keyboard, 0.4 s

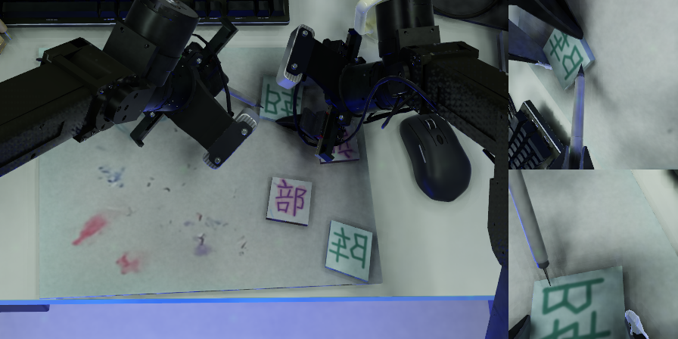R 127 857 434, -67 72 18, 27 1 96, 57. L 28 800 422, 50 77 40, -59 64 -48, 8. Camera 874, 9 93 37, 100 -9 0

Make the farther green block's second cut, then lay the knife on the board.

R> r1 w1 z19 L> r15 s2 x8
